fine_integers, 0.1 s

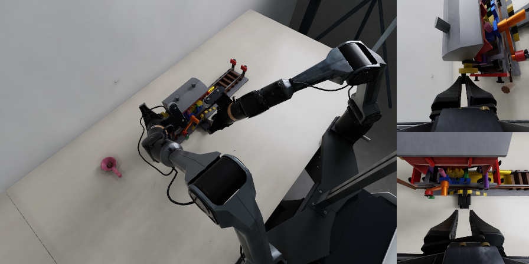R 368 5 86, 51 -2 -86, -4 -100 -1, 25. L 511 148 119, 64 -51 -58, -66 3 -75, 9. Camera 103 413 797, 34 -40 -85, -76 -65 0
36827,530,8636,30235,-653,8284,2530,51130,14774,11864,-15781,20791,-13074,879

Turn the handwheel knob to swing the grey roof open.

36833,533,8636,30235,-653,8287,2582,51022,14775,11473,-15796,20784,-13092,0
